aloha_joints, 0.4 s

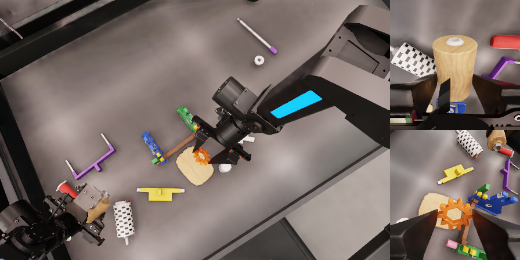R joints 16 150 66 10 -43 85, 336 -25 136, -1 71 -71, 88 33 33, 50. L joints 13 155 83 -15 18 86, 397 290 78, 10 -30 -95, 95 30 1, 56. Camera 298 22 767, 16 -11 -98, -58 -81 -1
[0.224, 2.701, 1.447, -0.258, 0.316, 1.503, 0.66, 0.279, 2.616, 1.159, 0.178, -0.756, 1.482, 0.59]

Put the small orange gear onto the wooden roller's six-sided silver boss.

[0.050, 2.526, 1.171, 0.084, 0.569, 1.307, 0.18, 0.285, 2.631, 1.164, 0.189, -0.745, 1.499, 0.09]
